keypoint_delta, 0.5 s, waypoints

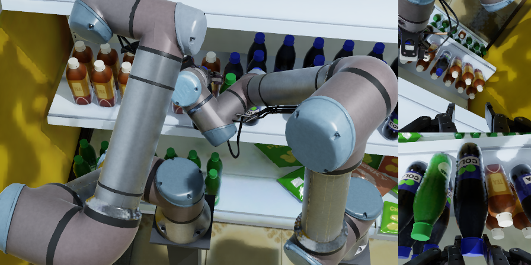R 8 1062 950, 14 64 75, -98 1 18, 32. L -190 755 846, -22 88 43, -89 0 -47, 45. Camera 1792, 0 82 57, 100 0 0

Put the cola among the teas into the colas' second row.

R558440416446500511508500495 L500500500496500498504500502
